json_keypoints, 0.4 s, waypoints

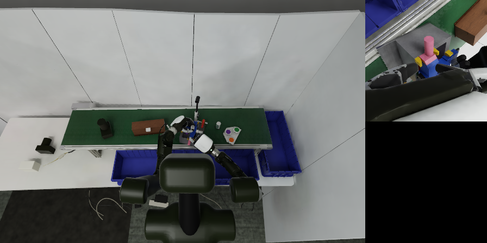R 378 -43 113, 62 41 -68, 22 73 64, 28, tips -5 123 171, -8 170 177, -15 118 112, -34 121 109, -54 124 107. L 458 -39 126, -16 -83 -53, 98 -19 1, 23, tips 6 132 166, 8 175 171, 20 125 109, 38 127 108, 58 129 106. Camera -161 9 1270, 51 2 -86, -1 -100 -2
{"right": {"points": [303.7, -91.6, 194.3, 372.2, -60.6, 97.7, 383.1, -25.2, 128.9], "thumb": [-5.3, 123.2, 171.1], "index": [-7.6, 170.4, 176.7], "middle": [-14.9, 118.4, 111.5], "ring": [-34.2, 120.8, 109.1], "little": [-54.0, 123.7, 107.4]}, "left": {"points": [477.2, 61.5, 188.9, 479.3, -42.8, 125.8, 437.2, -34.5, 125.3], "thumb": [5.5, 132.1, 165.6], "index": [7.8, 175.0, 170.6], "middle": [19.5, 124.9, 108.6], "ring": [38.2, 126.6, 108.4], "little": [57.7, 129.1, 105.7]}}

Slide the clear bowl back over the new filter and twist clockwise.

{"right": {"points": [337.2, -106.7, 233.1, 402.8, -106.9, 127.7, 420.4, -53.6, 157.7], "thumb": [-5.7, 120.5, 172.2], "index": [-7.8, 173.6, 177.5], "little": [-53.9, 123.7, 107.3]}, "left": {"points": [477.2, 61.5, 189.0, 468.0, -40.5, 125.7, 448.4, -36.7, 125.4], "thumb": [5.5, 131.4, 165.9], "index": [7.7, 174.4, 170.4]}}
